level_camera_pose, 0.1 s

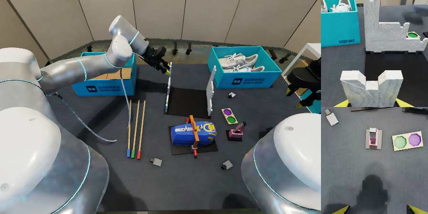R 529 443 380, 0 100 0, -1 0 100, 61. L 50 576 721, 76 64 -10, -14 0 -99, 44. Camera 736, 0 79 61, 100 0 0
R632611345500600500499500600061 L513644430576564490486500401044

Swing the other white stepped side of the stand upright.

R632611345500600500499500600062 L512644430576564490487500401039
